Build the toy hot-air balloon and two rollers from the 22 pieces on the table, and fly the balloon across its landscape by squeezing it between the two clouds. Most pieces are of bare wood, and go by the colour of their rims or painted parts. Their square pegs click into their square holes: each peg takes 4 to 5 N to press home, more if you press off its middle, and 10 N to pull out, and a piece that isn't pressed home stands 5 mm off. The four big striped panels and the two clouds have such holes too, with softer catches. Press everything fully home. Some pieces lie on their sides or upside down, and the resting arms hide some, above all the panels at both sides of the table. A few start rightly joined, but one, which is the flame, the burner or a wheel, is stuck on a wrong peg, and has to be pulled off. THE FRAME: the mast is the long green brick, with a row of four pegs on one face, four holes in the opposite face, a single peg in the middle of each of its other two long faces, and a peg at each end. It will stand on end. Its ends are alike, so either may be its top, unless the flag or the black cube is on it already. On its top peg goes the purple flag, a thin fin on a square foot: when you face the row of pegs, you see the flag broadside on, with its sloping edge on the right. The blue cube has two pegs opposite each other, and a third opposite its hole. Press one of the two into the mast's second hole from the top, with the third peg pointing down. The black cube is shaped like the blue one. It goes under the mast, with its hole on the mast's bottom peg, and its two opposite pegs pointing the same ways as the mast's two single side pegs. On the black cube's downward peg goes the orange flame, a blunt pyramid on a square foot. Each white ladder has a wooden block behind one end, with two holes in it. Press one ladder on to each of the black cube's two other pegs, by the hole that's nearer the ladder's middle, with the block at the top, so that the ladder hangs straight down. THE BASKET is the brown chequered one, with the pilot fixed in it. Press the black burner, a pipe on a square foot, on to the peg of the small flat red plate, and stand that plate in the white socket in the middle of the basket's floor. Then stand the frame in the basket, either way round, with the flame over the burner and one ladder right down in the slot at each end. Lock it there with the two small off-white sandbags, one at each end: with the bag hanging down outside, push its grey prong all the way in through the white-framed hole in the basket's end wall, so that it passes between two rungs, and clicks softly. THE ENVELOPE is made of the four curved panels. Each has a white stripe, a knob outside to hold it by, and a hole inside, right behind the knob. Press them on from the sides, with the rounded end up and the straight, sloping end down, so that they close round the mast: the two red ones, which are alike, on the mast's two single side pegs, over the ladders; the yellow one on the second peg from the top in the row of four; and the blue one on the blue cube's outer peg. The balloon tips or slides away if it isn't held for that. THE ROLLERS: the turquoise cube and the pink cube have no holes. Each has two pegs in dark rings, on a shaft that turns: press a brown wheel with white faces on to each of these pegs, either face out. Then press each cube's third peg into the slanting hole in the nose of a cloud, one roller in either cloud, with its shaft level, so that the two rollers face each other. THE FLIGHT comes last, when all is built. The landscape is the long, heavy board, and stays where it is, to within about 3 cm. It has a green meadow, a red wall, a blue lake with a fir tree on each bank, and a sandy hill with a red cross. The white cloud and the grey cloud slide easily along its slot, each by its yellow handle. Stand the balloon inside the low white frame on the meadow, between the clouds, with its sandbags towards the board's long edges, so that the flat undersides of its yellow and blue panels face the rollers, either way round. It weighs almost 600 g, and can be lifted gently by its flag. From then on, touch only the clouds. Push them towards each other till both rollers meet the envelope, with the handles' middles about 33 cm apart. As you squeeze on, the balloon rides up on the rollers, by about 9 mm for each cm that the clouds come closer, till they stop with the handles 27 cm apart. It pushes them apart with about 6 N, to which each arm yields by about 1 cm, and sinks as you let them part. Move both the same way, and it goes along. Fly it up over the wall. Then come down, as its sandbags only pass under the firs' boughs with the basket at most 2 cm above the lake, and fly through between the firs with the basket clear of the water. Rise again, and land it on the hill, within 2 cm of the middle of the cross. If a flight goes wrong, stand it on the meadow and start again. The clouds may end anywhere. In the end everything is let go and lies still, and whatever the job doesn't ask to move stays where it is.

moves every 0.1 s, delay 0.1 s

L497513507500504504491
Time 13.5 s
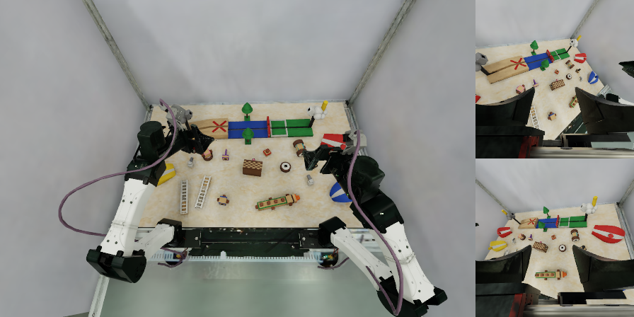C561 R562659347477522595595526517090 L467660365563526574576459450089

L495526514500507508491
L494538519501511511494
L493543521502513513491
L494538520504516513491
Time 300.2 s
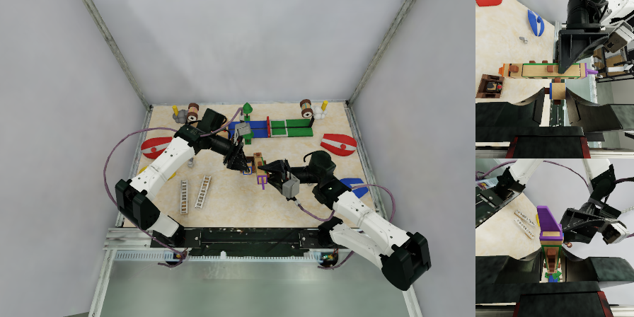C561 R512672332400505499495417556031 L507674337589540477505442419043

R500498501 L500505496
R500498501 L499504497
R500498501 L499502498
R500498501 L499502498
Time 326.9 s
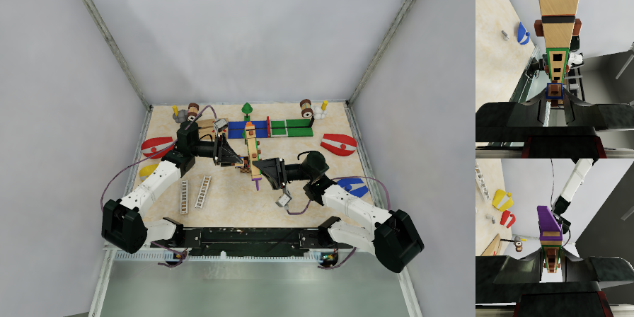C561 R507665334401494492508405469031 L501665339599510494509404475031

R500506501
R501503501 L502498499500499502490
R501500501500500500490 L503495498500498503490
L504495498499499503490
L503494499
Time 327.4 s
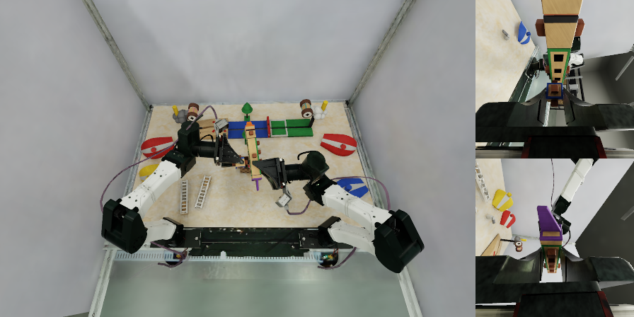C561 R507665334401494492508405469031 L502666339599512495511403477031

L502496500
L502497500
L501497500
L500497500
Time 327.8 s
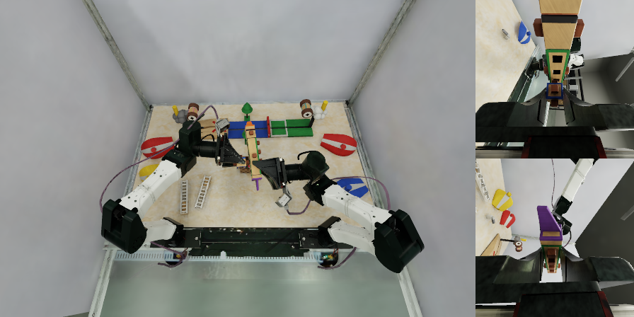C561 R507665334400494492508405469031 L502665338599513495511403477031

L500497501
L500496501
L500496501
L500496500
L500496500
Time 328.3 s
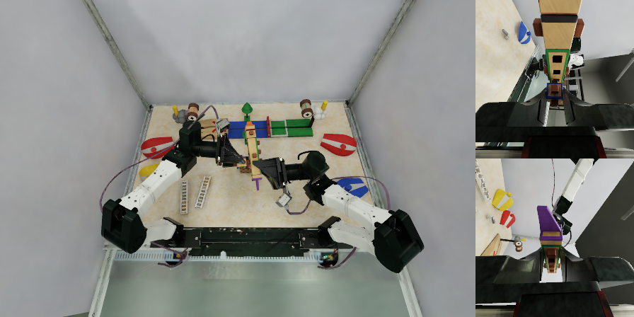C561 R507665334401494492508405469031 L503665339599513495511403477031

L500496500
L499497500
L499496500
L499497500
L500497500
L499497500
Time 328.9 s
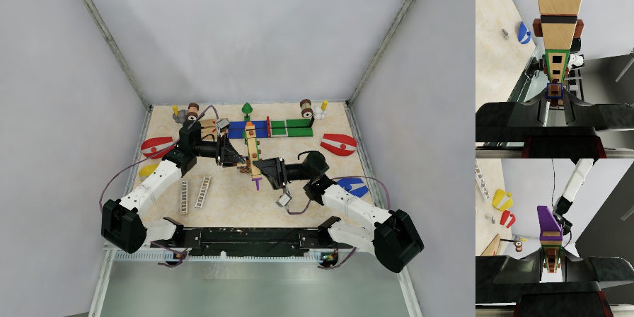C561 R507665334401494492508405469031 L502665339599513495512403477031

L499497500
L500497500
L500497500
L500497500
L499497500
L499497500
L499497500
L499498500
L500498500
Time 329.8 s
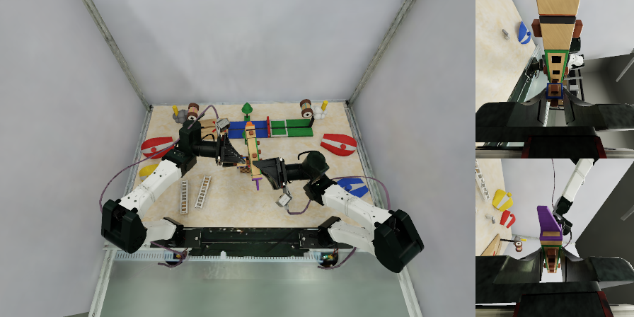C561 R507665334401494492508405469031 L503665339599513495512403477031

L500498500
L500498500
L500498500
L499498500
L499498500
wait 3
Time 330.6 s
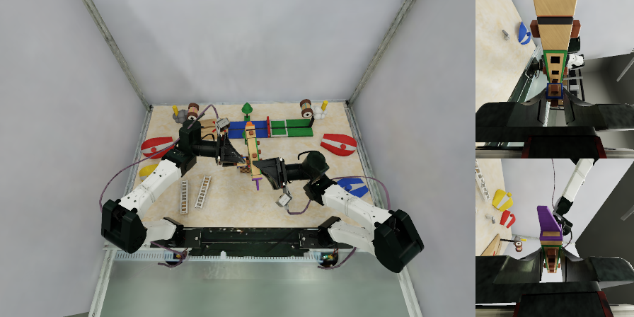C561 R507665334401494492508405469031 L503665339599513495512404476031

L500499500
L501500499
hold
L502500499
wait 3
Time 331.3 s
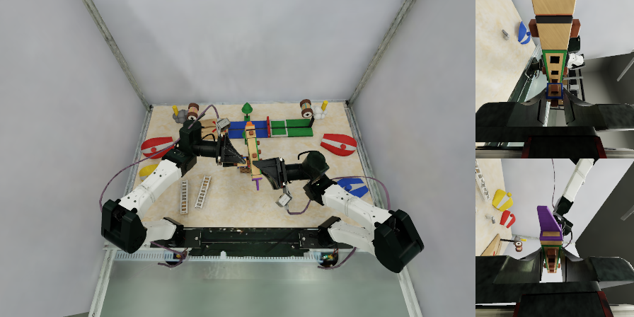C561 R507665334401494492508405469031 L503665338599513495512404476031

hold
hold
L501500501
L501500501
L502500501
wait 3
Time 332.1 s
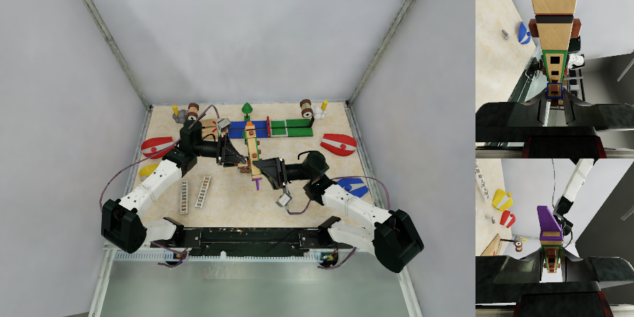C561 R507665334401494492508405469031 L503665338599513495512404476031

hold
hold
L502500501
hold
L502500500
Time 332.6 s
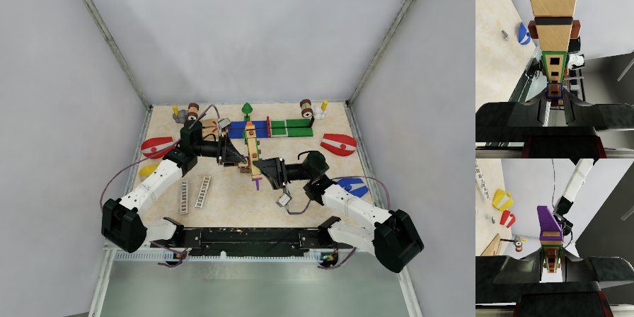C561 R507665334401494492508405469031 L504665339599513495511404475031

L502500500
hold
hold
hold
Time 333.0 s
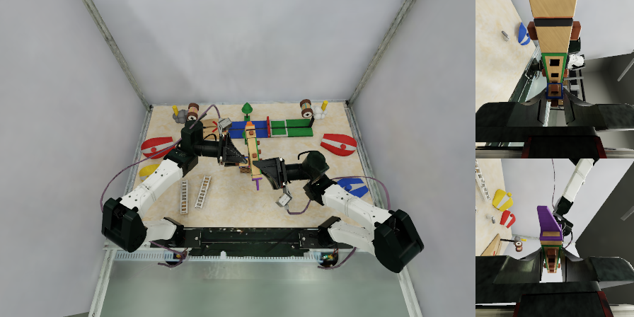C561 R507665334401494492508405469031 L504665339599513495512404475031

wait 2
R499500499 L503500501
R499500497500499500490 L505501501500499500490
R498500495500498500490 L508501502
R497500494500497500490 L510502503500498500490
R497500492500496500490 L512503503
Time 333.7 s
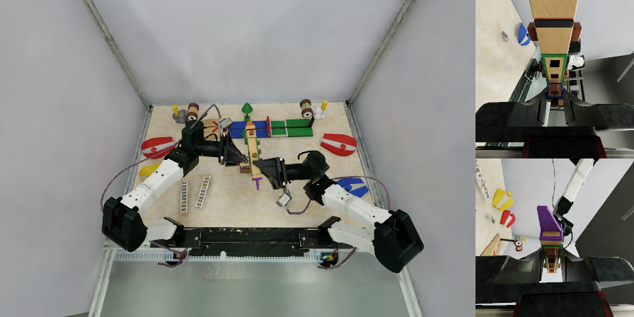C561 R507665334400494492508405469031 L505665339599513496512404476031

R496500490500495500490 L512504504500498501490
R495501489500494499490 L512505504500497502490
R494501487500493499490 L514506505500497502490
R494501487500493499490 L514506505500497502490
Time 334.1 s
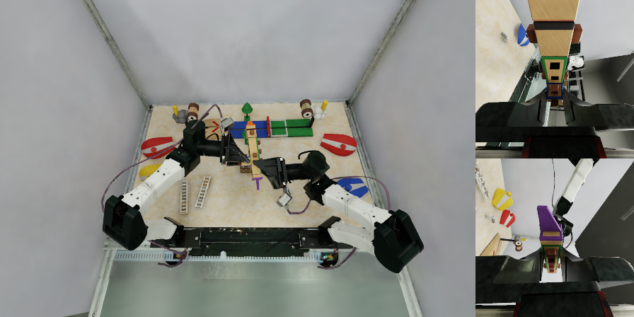C561 R507665335400494492508405469031 L506665339599513495511404476031

R493501487499493499490 L513506504500497502490
R494501490499495499490 L509505502500497502490
R495501492499496500490 L506504501500498501490
R496500495499498500490 L503503500
R497500496 L502503500
R498501497500499500490 L500502498500499501490
R499500499500500500490 L497501497500500500490
R499500500 L496500497
L497500497
L497501498
L497501498
L497501498
L497501498
L497501498
L497501497
L498501497
L498501497
